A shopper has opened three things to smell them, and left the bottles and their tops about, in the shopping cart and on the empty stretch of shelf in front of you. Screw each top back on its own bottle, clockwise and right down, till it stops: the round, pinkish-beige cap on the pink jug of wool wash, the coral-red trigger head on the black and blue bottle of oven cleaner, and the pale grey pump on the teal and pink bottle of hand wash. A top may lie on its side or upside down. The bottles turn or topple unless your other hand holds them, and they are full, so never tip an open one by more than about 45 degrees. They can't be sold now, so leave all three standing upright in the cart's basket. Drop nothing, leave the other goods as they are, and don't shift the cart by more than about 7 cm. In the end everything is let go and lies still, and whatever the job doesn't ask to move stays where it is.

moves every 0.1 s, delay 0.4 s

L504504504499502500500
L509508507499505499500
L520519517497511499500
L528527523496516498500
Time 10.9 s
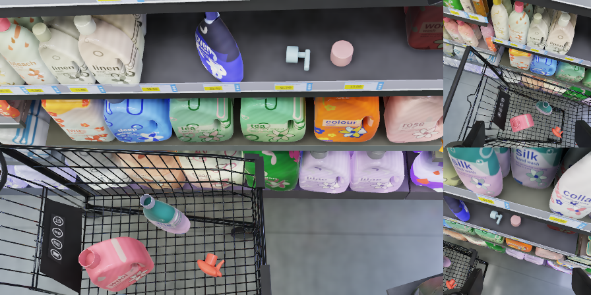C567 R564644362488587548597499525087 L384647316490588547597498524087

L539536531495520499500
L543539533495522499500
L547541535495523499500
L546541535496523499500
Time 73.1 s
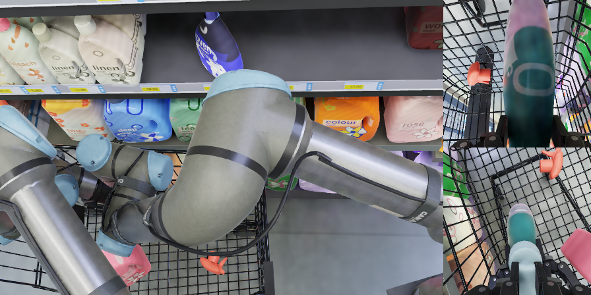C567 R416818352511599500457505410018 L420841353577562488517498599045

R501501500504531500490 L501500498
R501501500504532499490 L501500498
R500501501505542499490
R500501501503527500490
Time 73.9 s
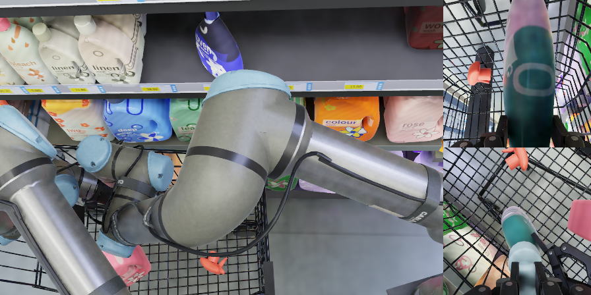C567 R417819352511599500412510454018 L420841353577562488517498599045

R501501500502517500490
R501501500502517500490
R500500500500500500490
R500500500500500500490
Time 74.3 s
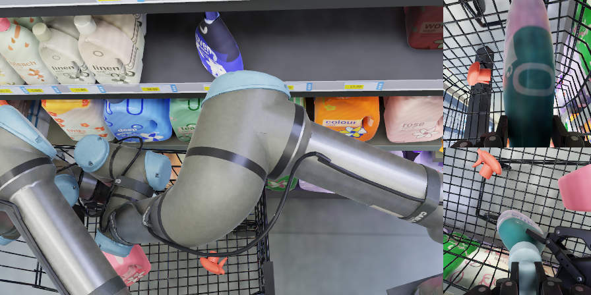C567 R416819352511599500403510480018 L420841353577562488517498599045

hold
R500500500501505500482
R500500500500495500481
R500500500499489500481
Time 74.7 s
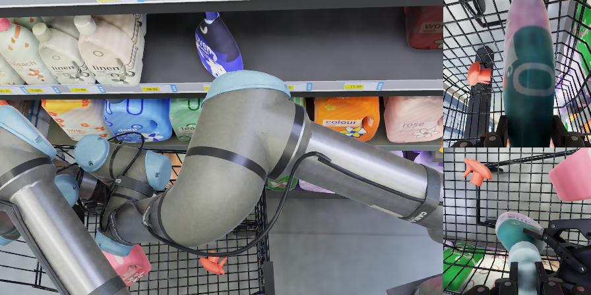C567 R417819352510599500401510488018 L420841353577562488517498599045

R500499500499490500490
R500498500499496500490
hold
hold
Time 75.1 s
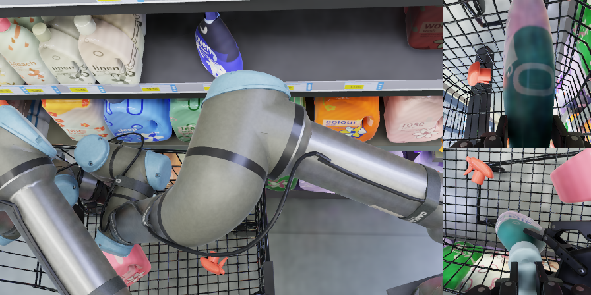C567 R417819352510599500402510483018 L420841353577562488517498599045

hold
hold
hold
hold
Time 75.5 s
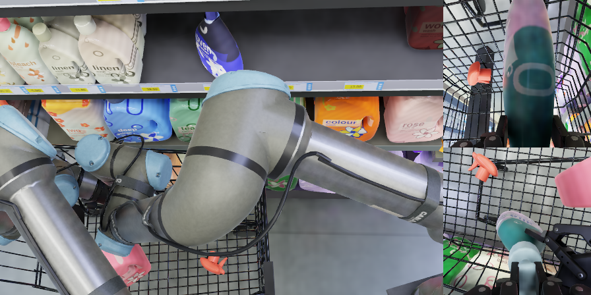C567 R417819352510599500402510481018 L420841353577562488517498599045

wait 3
R499499500501500500517 L501501500500500500535
R499499500501500500517 L501501500500500500535
R499499501500500500517 L500501500500500500535
R501502499499500500510 L500500500500500501529
R502503499 L499500500500500501517
R502504499 L499499501500500500505
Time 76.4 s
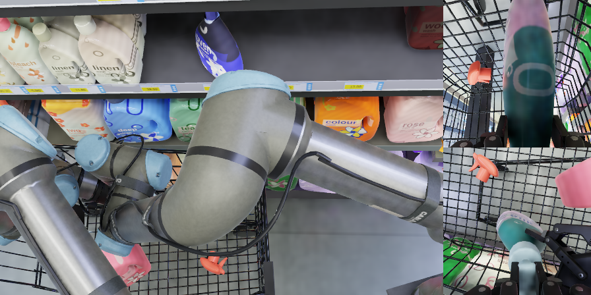C567 R416818353510599500402510482025 L421841352577562488517499599052

R502503499 L499499502
R501502500
hold
hold
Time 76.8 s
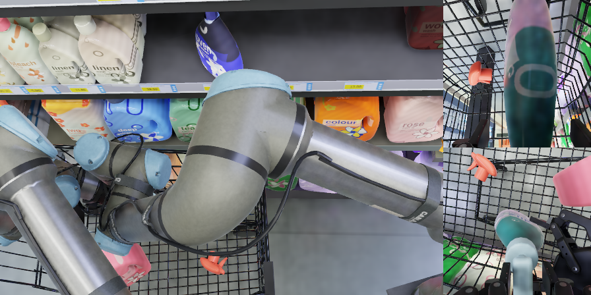C567 R416818353510599500402510482035 L421841352577562487517499599080

hold
hold
hold
hold
